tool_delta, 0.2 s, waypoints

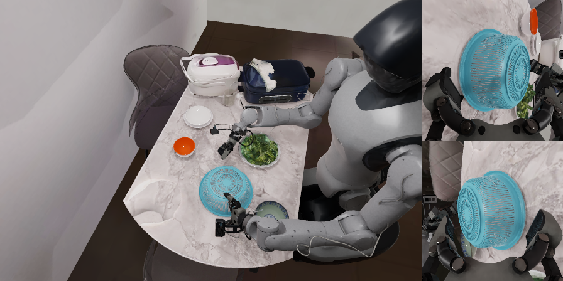R 47 1055 650, -55 53 -65, -2 76 64, 121. L 56 1056 398, -60 52 61, -2 -77 64, 120. Camera 1158, 0 81 58, 100 0 0

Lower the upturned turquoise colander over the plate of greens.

R498501502500500500500 L500498500500500500501
